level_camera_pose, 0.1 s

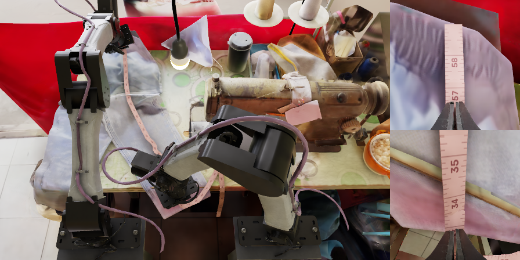R -39 817 223, 2 100 -1, 88 -1 47, 1. L -251 754 756, -1 84 54, 94 -18 30, 1. Camera 835, 1 88 48, 100 -1 0
R490704306502600499588499547001 L437689439499584554594482530001

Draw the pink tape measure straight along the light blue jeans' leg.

R491703304502600499588499547000 L437688440498583556594482530000
